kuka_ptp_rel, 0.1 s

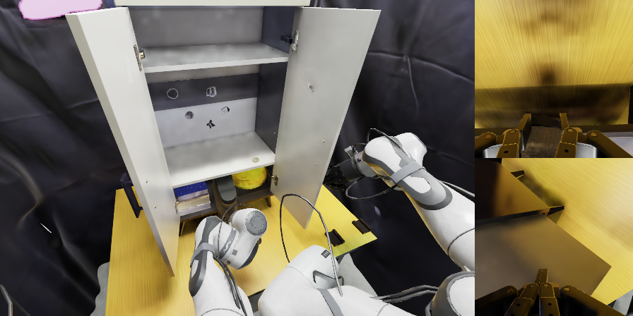R joints 19 -58 -69 -133 -12 108 21, 306 -604 335, 45 48 -75, -67 -38 -64, 0. L joints 49 -60 -107 -116 -37 148 132, 376 -246 158, 62 1 -79, 0 100 2, 38. Camera -163 -66 940, 75 -29 -60, -36 -93 0

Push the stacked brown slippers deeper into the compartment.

L: PTP_REL {A1 1.17, A2 -0.01, A3 -0.37, A4 0.72, A5 0.02, A6 0.16, A7 0.43}
L: GRIP(37.6)
